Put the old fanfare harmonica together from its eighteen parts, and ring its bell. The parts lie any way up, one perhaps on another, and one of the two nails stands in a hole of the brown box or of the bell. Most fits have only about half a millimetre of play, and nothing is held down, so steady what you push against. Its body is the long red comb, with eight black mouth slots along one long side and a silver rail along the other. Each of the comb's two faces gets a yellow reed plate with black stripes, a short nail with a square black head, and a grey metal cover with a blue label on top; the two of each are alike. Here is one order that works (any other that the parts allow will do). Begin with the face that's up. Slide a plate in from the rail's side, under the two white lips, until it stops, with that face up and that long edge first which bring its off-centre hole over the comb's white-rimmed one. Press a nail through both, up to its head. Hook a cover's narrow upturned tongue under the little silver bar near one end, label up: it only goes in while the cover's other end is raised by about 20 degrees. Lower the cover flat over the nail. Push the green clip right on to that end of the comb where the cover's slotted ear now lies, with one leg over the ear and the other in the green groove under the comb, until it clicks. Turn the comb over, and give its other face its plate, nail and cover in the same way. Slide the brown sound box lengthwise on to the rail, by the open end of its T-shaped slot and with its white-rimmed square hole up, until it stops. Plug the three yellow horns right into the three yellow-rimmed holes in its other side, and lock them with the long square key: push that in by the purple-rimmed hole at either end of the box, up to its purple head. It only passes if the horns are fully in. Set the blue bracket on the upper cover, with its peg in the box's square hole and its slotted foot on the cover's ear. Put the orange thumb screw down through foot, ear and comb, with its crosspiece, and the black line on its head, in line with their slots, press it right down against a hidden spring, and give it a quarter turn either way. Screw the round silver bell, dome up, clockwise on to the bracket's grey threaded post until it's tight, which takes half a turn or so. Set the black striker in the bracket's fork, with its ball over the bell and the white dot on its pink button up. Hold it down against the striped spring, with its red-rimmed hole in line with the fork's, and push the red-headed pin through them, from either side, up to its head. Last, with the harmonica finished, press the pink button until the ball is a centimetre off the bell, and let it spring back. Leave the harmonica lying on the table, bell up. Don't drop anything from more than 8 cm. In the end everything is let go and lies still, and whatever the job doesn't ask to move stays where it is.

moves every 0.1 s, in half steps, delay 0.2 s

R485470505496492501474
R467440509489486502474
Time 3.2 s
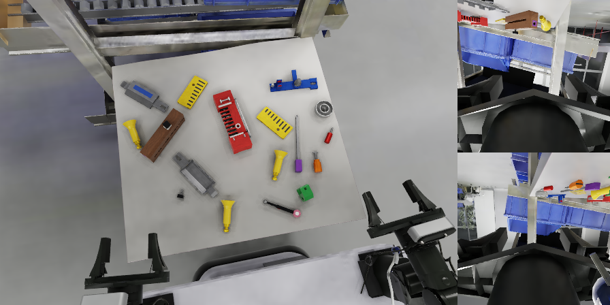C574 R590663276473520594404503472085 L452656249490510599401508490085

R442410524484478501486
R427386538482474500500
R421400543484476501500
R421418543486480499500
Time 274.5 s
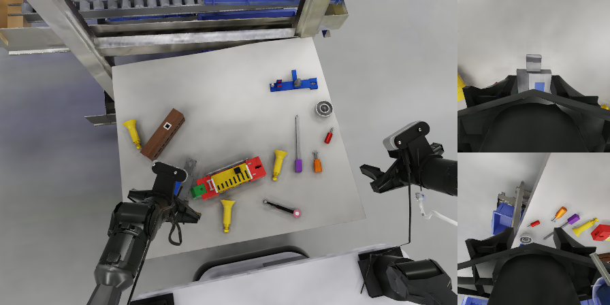C574 R581658291474589537418500442063 L470677270510596527406500534044

R424500500494448509500 L543440540521540486490
R423498496494448511500 L549450539519542486490
R422496494494448511500 L555460540519542486490
R420496491495448513500 L559470539517542487490
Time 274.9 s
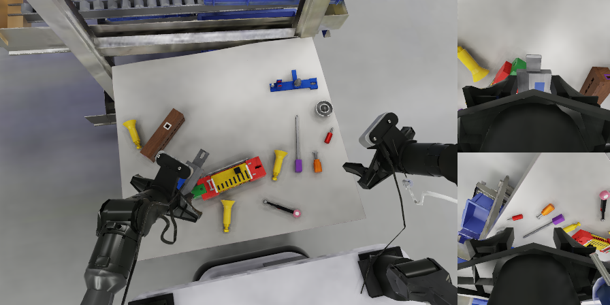C574 R571660294465590526437497423063 L476670275523592532416501554044

R419496487495448515500 L561472538517542487490
R417496484496448518500 L568476537517542485490
R416494480496446518500 L574478534517542485490
R417492478496446520500 L584484530515544485490
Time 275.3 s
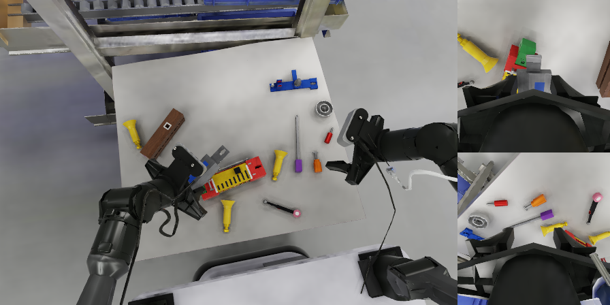C574 R560664296457589514460495409063 L484668279535589531432501573044

R415490476495446522500 L588488529515544485490
R416488472497448524500 L588496521512540484490
R415486468497448526500 L585502514507534485490
R416486464498448528500 L561494511505520487490
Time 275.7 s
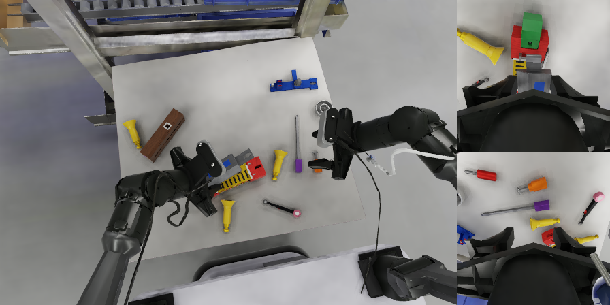C574 R549668298450586502485494401063 L495671282546586525453500588044

R414484461498448530500 L539482510506510489490
R439474462497462526500 L522472511506502489490
R443468461495464525500 L516468510504498489490
R445464460495466525500 L517470508504498491490
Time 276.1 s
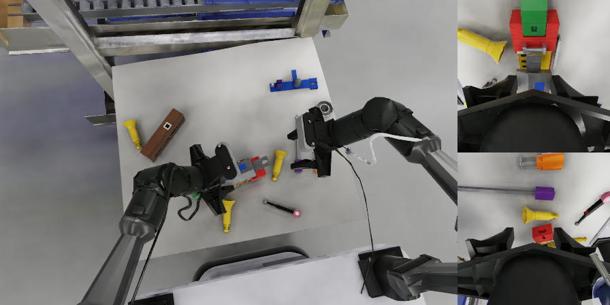C574 R538673298444582491510495401063 L501674282549585520462500592044

R443464459495466525500 L515470507504498491490
R456460458495474523500 L513474505502498492490
R460456457493476521500 L510480502501500494490
R464454458493478521500 L504488499
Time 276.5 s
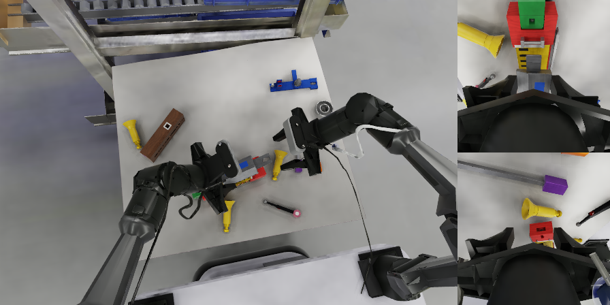C574 R532675297441579484523497403063 L502672284551583522461500592044

R466454458493478521500 L503494497
R468452458493480521500 L501496496
R468450458491480521500
R468448456491480523500
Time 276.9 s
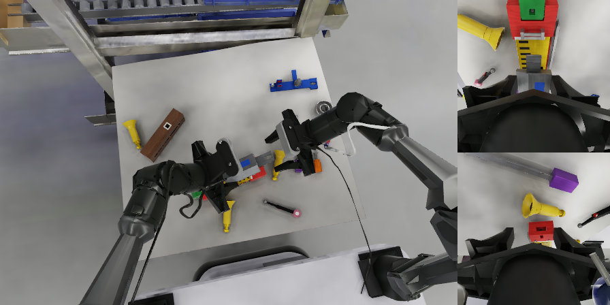C574 R529677297440578481529499404063 L503671284552582522461500592044

R468448456491480523500
R474444458491484521500
R480440459492488519500
R484438460490490516500
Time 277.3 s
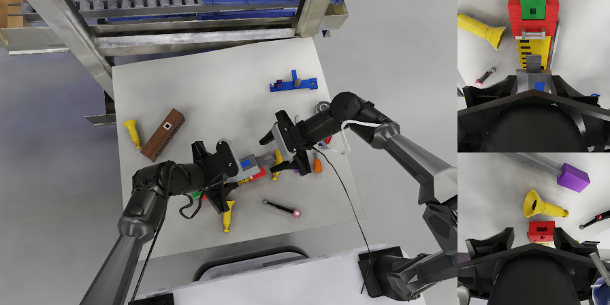C574 R526679297439576478535500406063 L503670283552582522461500592044

R486438460490490516500
R488438461490490516500
R488440461490490516500
R489444463493492515500
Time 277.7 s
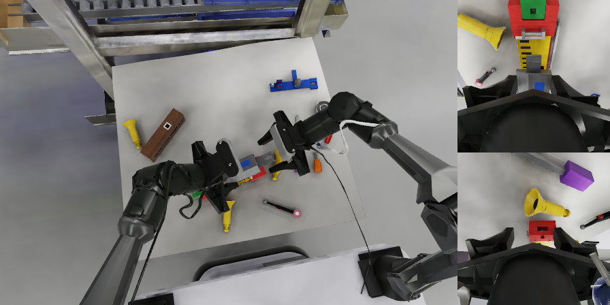C574 R525678296438575477535500406063 L503670283552582522461500592044

R494456470494492509500
R498474479495494505500
R501490486496496501500
R501498488496496501500
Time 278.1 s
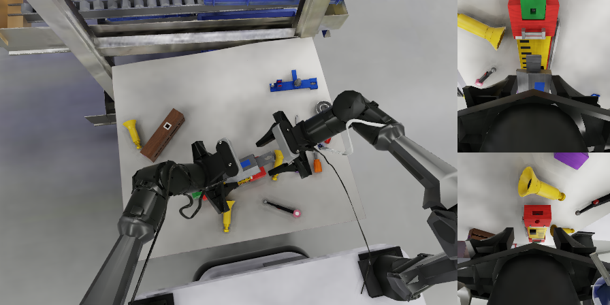C574 R524671293435571475537501407063 L503670283552582522461500592044

R501498488
R503500488
R503500488
R503500488
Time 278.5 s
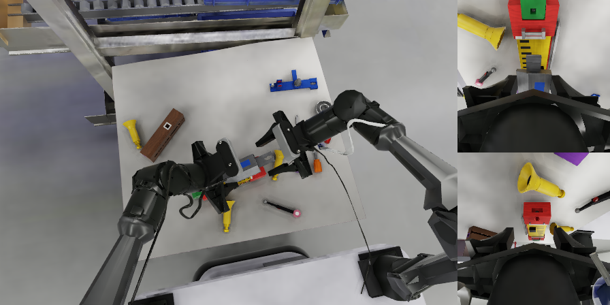C574 R524671293434571474538501407063 L503670283552582522461500592044

R503500488
R503500488
R503500488
R503500488
R503500488
R501514488494496499500
R499526485494496499500
R499534487494496499500
R498540491
R496544499
R493544503
